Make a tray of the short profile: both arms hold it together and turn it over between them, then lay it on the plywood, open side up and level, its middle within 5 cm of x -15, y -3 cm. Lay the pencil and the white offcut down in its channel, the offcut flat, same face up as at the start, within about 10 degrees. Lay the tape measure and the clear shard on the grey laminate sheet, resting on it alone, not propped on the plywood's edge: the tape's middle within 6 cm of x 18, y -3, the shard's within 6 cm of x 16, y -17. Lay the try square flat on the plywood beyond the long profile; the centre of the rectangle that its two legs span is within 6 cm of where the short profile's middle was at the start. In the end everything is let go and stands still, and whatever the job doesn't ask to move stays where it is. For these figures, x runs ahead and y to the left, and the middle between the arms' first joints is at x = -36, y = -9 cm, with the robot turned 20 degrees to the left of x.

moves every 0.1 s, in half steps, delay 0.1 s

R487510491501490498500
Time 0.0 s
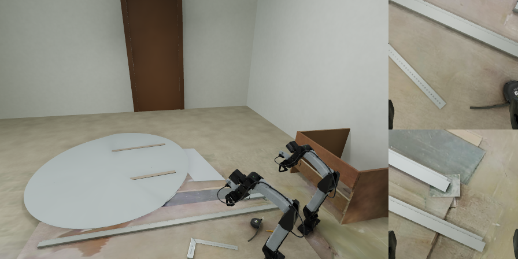C523 R669722574474589538581499559098 L559724493476590537581497559098

R473520483501478498500
R449544458500456493500
R429556437501436491500
R413566420503420492500
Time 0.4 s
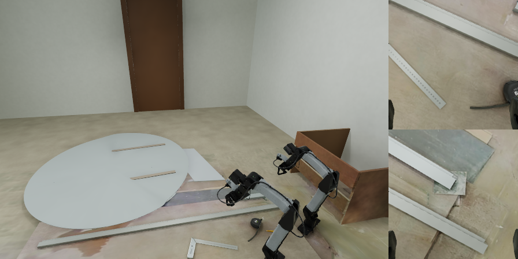C523 R664728571472591532573498568098 L559724493476590537581497559098

R408568417504414493500
R405570415503412495500
R402570416502410497500
R402572416504410498500
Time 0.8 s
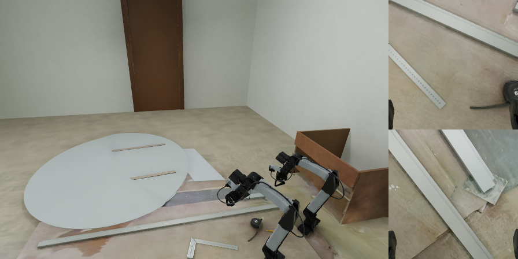C523 R651741557468593517537495593098 L559724493476590537581497559098

R402578416501408498500
R400584414499408497500
R400586412499408497500
R402586408498406499500
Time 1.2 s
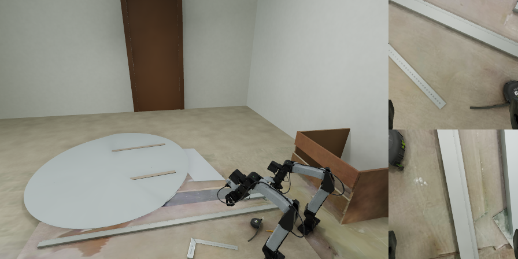C523 R636754543468595502491495599098 L559724493476590537581497559098

R405584408496406500500
R411584409496408500500
R414582409494408498500
R424568418494418501500
